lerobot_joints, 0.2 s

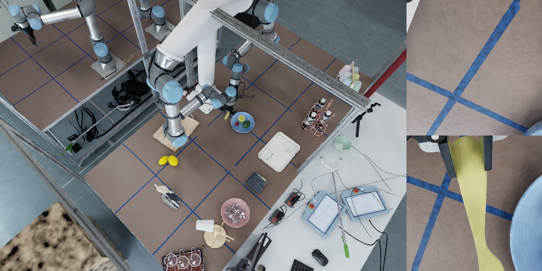R joints 19 -54 111 -103 102 327, 287 -70 127, 0 0 -100, 95 31 0, 50. L joints -6 -112 -113 -119 -81 -204, 230 35 114, 23 -43 -87, 87 49 -1, 26. Camera 901 -1022 1939, -31 33 -89, 74 68 0
{"right_j1.pos": 18.9, "right_j2.pos": -53.8, "right_j3.pos": 110.7, "right_j4.pos": -103.3, "right_j5.pos": 102.0, "right_j6.pos": 327.0, "right_grip.pos": 57, "left_j1.pos": -5.8, "left_j2.pos": -111.8, "left_j3.pos": -112.8, "left_j4.pos": -119.1, "left_j5.pos": -80.8, "left_j6.pos": -204.3, "left_grip.pos": 30}

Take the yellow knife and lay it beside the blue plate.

{"right_j1.pos": 21.9, "right_j2.pos": -59.0, "right_j3.pos": 120.5, "right_j4.pos": -108.4, "right_j5.pos": 104.0, "right_j6.pos": 324.7, "right_grip.pos": 66, "left_j1.pos": -5.7, "left_j2.pos": -111.2, "left_j3.pos": -113.3, "left_j4.pos": -118.7, "left_j5.pos": -79.3, "left_j6.pos": -206.4, "left_grip.pos": 0}
